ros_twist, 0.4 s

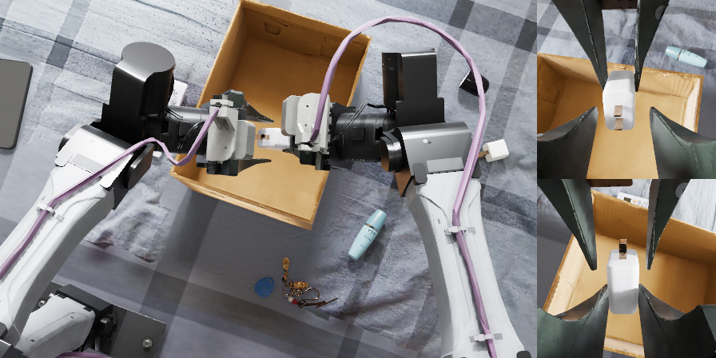R 333 51 209, -17 87 -46, 95 27 16, 26. L 322 83 205, 30 -90 -32, -95 -25 -19, 49. Camera 140 13 965, 17 6 -98, 33 -94 0

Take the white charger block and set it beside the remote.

right_twist: {linear: {x: 0.000, y: 0.000, z: 0.000}, angular: {x: 0.00, y: 0.00, z: 0.00}}
right_gripper: {position: 0.000}
left_twist: {linear: {x: 0.000, y: 0.001, z: -0.001}, angular: {x: 0.01, y: 0.01, z: 0.00}}
left_gripper: {position: 0.048}
